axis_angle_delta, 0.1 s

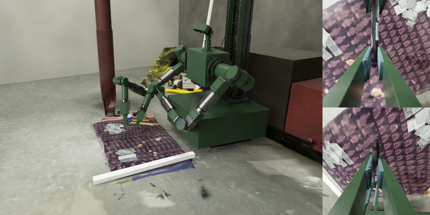R 531 -94 114, 6 15 -99, -38 -91 -16, 9. L 465 -62 99, 33 -17 -93, -42 -91 1, 11. Camera 900 1614 861, -32 -88 -34, -94 34 0

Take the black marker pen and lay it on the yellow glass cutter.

right gripper: 0.0
left position: 0.0 0.0 0.1; gripper: 3.7
